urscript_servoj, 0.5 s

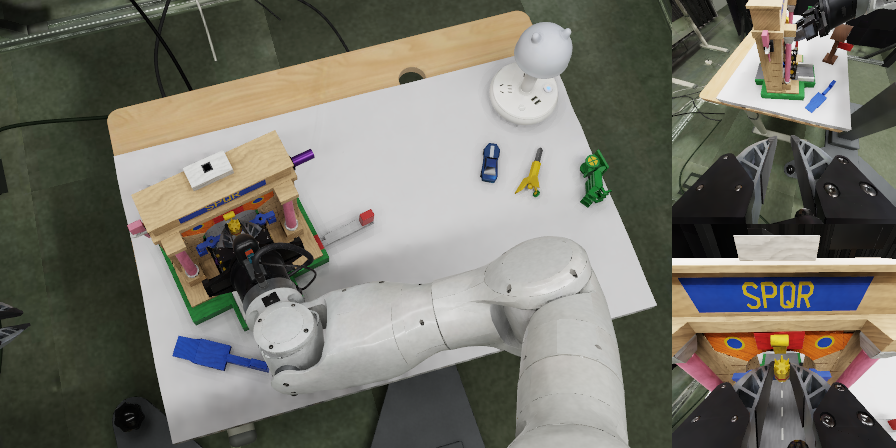R joints -40 -64 -13 -95 75 -12 -64, 453 12 175, 85 17 -49, 19 -98 -1, 17. L joints 55 -18 -36 -77 -29 -2 -63, 391 328 222, 15 -61 -78, -97 -24 0, 17. Camera 83 -37 1230, 31 -8 -95, -26 -96 0
servoj([-0.6915, -1.1209, -0.2322, -1.6566, 1.3125, -0.2069, -1.1253]) # right
rq_move(200) # right
servoj([0.9552, -0.3095, -0.6200, -1.3464, -0.5137, -0.0313, -1.1036]) # left
rq_move(201) # left

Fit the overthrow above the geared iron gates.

servoj([-0.6908, -1.1292, -0.2308, -1.6384, 1.3165, -0.2047, -1.1106]) # right
rq_move(255) # right
rq_move(198) # left
